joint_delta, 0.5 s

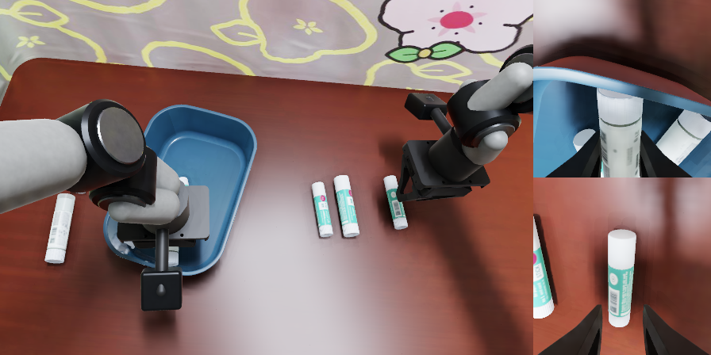R joints -56 36 -65 -58 95 65 5, 437 -254 48, -7 21 -98, 4 -98 -21, 27. L joints -80 15 -109 -68 -30 -33 -38, 408 88 44, 1 9 -100, 4 100 9, 23. Camera 232 3 601, 41 -9 -91, -10 -99 5

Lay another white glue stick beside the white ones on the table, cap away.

R397566422341253501258506 L451536510480517457511493
